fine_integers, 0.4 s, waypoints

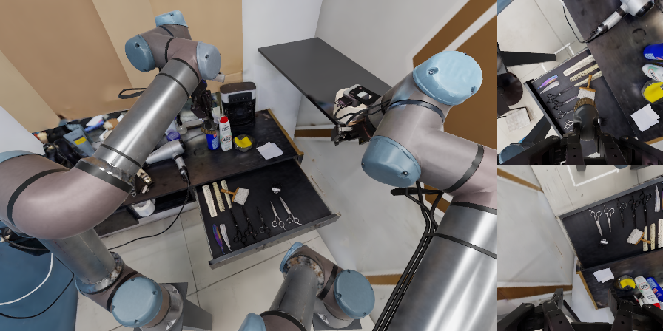R 333 -298 497, 49 -2 -87, 3 100 -1, 64. L 523 119 426, -17 -22 -96, 97 -21 -12, 21. Camera -88 -5 921, 62 -2 -78, -3 -100 0
33334,-29751,49672,358,26314,-198,6399,52293,11867,42581,23590,19374,-4148,2068

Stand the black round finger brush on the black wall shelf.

33324,-29726,49688,361,26317,-190,6360,44394,7431,48253,26850,12692,-5670,20
